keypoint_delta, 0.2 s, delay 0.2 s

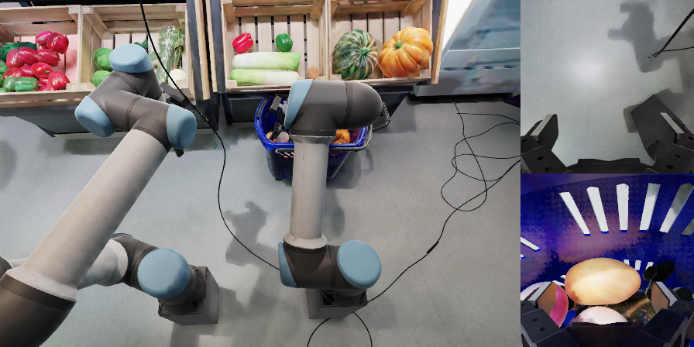R 52 1023 891, -41 91 2, 29 11 95, 85. L -270 652 520, 0 100 0, 79 0 -62, 85. Camera 1271, -1 84 54, 100 1 0

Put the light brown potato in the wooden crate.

R493517502501498500498500491 L500500500
